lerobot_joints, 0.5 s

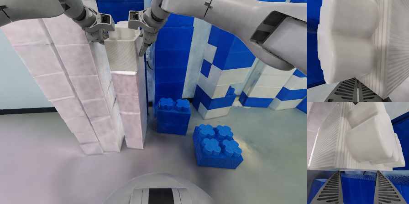R joints 46 -17 -76 -81 6 -53 47, 762 93 877, 71 34 -61, 66 -4 75, 100. L joints -53 60 87 -100 -3 36 -50, 774 265 887, 80 -9 -59, -59 0 -80, 0. Base. Camera 45 26 1052, 78 0 -62, 0 -100 0
{"right_j1.pos": 45.7, "right_j2.pos": -16.6, "right_j3.pos": -75.9, "right_j4.pos": -80.7, "right_j5.pos": 5.8, "right_j6.pos": -53.0, "right_j7.pos": 47.2, "right_grip.pos": 83, "left_j1.pos": -53.2, "left_j2.pos": 60.4, "left_j3.pos": 87.3, "left_j4.pos": -100.1, "left_j5.pos": -3.1, "left_j6.pos": 36.3, "left_j7.pos": -50.1, "left_grip.pos": 0, "forward.pos": 0.0, "left.pos": 0.0, "turn_left.pos": 0.0}

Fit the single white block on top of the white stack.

{"right_j1.pos": 45.5, "right_j2.pos": -19.4, "right_j3.pos": -75.7, "right_j4.pos": -84.9, "right_j5.pos": 6.0, "right_j6.pos": -52.9, "right_j7.pos": 47.6, "right_grip.pos": 83, "left_j1.pos": -53.6, "left_j2.pos": 61.8, "left_j3.pos": 87.9, "left_j4.pos": -101.7, "left_j5.pos": -2.4, "left_j6.pos": 36.0, "left_j7.pos": -50.5, "left_grip.pos": 0, "forward.pos": 0.0, "left.pos": 0.0, "turn_left.pos": 0.0}
